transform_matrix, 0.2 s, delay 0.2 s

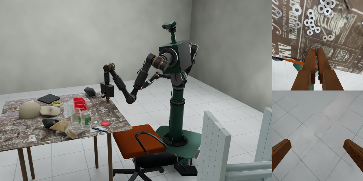R 573 -419 -183, 66 -1 -75, -5 -100 -3, 72. L 382 618 61, -1 2 -100, 92 -40 -1, 2. Base. Head 58 40. Camera -699 2181 846, 44 -83 -34, -88 -47 0
right matrix: 0.752 -0.046 0.657 0.573 -0.052 -0.999 -0.010 -0.419 0.657 -0.026 -0.754 -0.183; gripper: 0.072
left matrix: 0.400 0.917 -0.006 0.382 0.917 -0.399 0.015 0.618 0.012 -0.012 -1.000 0.061; gripper: 0.002
base: 0.000 0.000 0.000
head: 1.013 0.696

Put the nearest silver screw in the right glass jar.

right matrix: 0.753 -0.045 0.656 0.573 -0.051 -0.999 -0.010 -0.419 0.656 -0.026 -0.755 -0.183
left matrix: 0.406 0.914 -0.012 0.386 0.914 -0.406 0.013 0.659 0.007 -0.017 -1.000 0.076; gripper: 0.000
head: 1.012 0.697
